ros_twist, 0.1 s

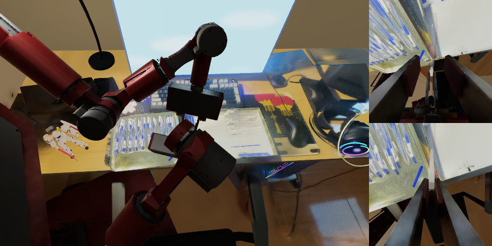R 381 13 72, 15 19 -97, 75 -66 -1, 8. L 434 75 88, -31 -35 -88, 76 -65 -1, 35. Camera 274 -154 614, 27 43 -86, 88 -47 4

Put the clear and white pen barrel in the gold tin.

right_twist: {linear: {x: 0.000, y: 0.000, z: 0.000}, angular: {x: 0.00, y: 0.00, z: 0.00}}
right_gripper: {position: 0.000}
left_twist: {linear: {x: 0.000, y: -0.009, z: -0.011}, angular: {x: 0.00, y: 0.00, z: 0.00}}
left_gripper: {position: 0.032}
